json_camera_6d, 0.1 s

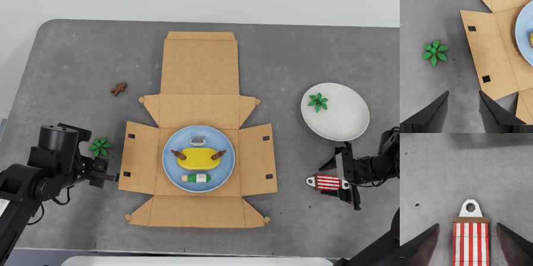R 329 127 856, -57 32 76, 9 -89 45, 61. L -240 72 742, 13 -3 99, 96 24 -12, 31. Camera 848, 0 -45 -89
{"right": {"position": [0.329, 0.127, 0.856], "rotation": [-0.815, -0.324, -0.481, 0.091, -0.890, 0.446], "gripper": 0.061}, "left": {"position": [-0.240, 0.072, 0.742], "rotation": [0.232, -0.971, -0.061, 0.964, 0.238, -0.116], "gripper": 0.031}}

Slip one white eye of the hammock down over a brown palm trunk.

{"right": {"position": [0.323, 0.128, 0.866], "rotation": [-0.816, -0.328, -0.475, 0.102, -0.892, 0.441], "gripper": 0.062}, "left": {"position": [-0.240, 0.073, 0.742], "rotation": [0.233, -0.971, -0.061, 0.964, 0.238, -0.116], "gripper": 0.032}}
